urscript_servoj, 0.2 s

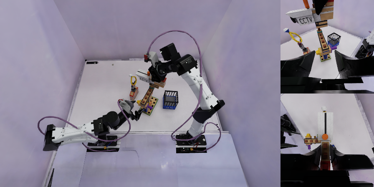R joints 35 101 128 -75 -18 -19, 298 -43 337, 33 61 -72, 88 -48 0, 31. L joints -76 39 27 11 -31 0, 155 51 252, 71 -70 -1, -70 -71 -1, 70. Camera -178 27 953, 51 1 -86, 0 -100 -2
servoj([0.6187, 1.7572, 2.2288, -1.3161, -0.3105, -0.3293]) # right
rq_move(159) # right
servoj([-1.3202, 0.6889, 0.4782, 0.1960, -0.5414, -0.0034]) # left
rq_move(37) # left

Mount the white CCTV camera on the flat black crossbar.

servoj([0.6127, 1.7861, 2.2246, -1.3190, -0.3089, -0.3253]) # right
rq_move(255) # right
rq_move(36) # left
